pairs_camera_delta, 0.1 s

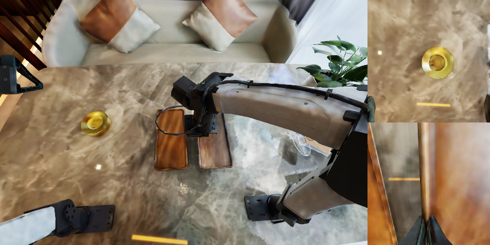R 51 43 533, -3 45 89, 100 -2 4, 6. L -365 -79 309, -3 0 100, 100 -5 3, 98. Camera 544, 3 -44 -90

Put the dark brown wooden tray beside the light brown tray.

R: position x=-3 y=+8 z=+14 rotation rx=+0.2 ry=+0.0 rz=-0.8 grip=-6
